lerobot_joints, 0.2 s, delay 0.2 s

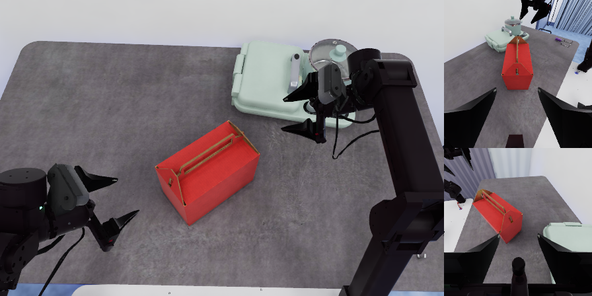R joints -1 114 117 -80 -53 -76, 416 -175 244, 14 80 -58, 99 -16 1, 79. L joints -7 50 58 -52 36 30, 219 171 249, 49 -66 -57, -80 -60 0, 80. Camera 0 2 850, 48 -4 -88, -2 -100 3
{"right_j1.pos": -0.6, "right_j2.pos": 113.8, "right_j3.pos": 117.1, "right_j4.pos": -79.9, "right_j5.pos": -52.9, "right_j6.pos": -76.1, "right_grip.pos": 90, "left_j1.pos": -6.7, "left_j2.pos": 50.2, "left_j3.pos": 58.4, "left_j4.pos": -52.4, "left_j5.pos": 36.4, "left_j6.pos": 30.2, "left_grip.pos": 91}

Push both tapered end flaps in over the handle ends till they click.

{"right_j1.pos": -1.1, "right_j2.pos": 114.3, "right_j3.pos": 118.3, "right_j4.pos": -81.8, "right_j5.pos": -53.3, "right_j6.pos": -77.6, "right_grip.pos": 91, "left_j1.pos": -5.9, "left_j2.pos": 50.1, "left_j3.pos": 58.8, "left_j4.pos": -53.7, "left_j5.pos": 37.1, "left_j6.pos": 31.1, "left_grip.pos": 91}
